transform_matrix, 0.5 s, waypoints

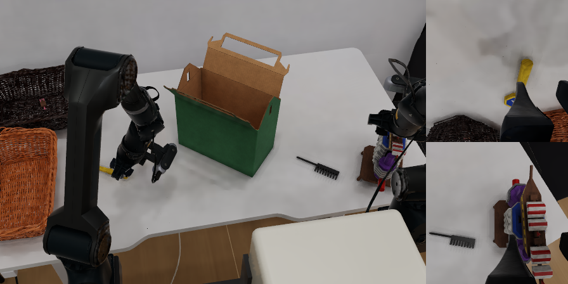R 200 -383 195, 41 -26 -88, -44 -90 6, 48. L 321 243 58, 21 32 -93, -86 52 -1, 40. Camera -399 157 989, 63 -12 -77, -19 -98 0
right matrix: 0.801 -0.437 0.409 0.200 -0.358 -0.897 -0.257 -0.383 0.480 0.059 -0.876 0.195; gripper: 0.048
left matrix: -0.475 -0.855 0.206 0.321 -0.795 0.518 0.317 0.243 -0.378 -0.013 -0.926 0.058; gripper: 0.040

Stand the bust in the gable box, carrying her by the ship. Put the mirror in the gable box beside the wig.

right matrix: 0.766 -0.481 0.427 0.207 -0.413 -0.877 -0.247 -0.396 0.493 0.013 -0.870 0.190; gripper: 0.050
left matrix: -0.488 -0.848 0.206 0.322 -0.781 0.530 0.330 0.243 -0.389 0.000 -0.921 0.056
